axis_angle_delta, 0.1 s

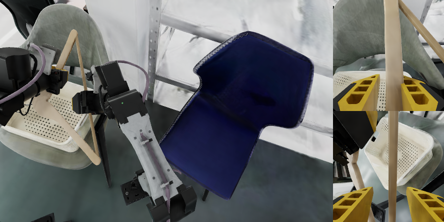R 273 -118 293, 50 58 -64, 9 -77 -63, 48. L 410 -65 312, 69 -44 -57, -60 -79 -11, 24. Camera -67 -186 851, 37 -26 -89, -38 -92 11

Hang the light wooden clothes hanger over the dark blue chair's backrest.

right position: 0.3 -0.4 -0.5; rotation: -0.63 0.45 -0.63 1.5; gripper: 4.8
left position: -0.1 -0.1 0.7; rotation: -0.67 -0.62 -0.41 1.0; gripper: 0.0
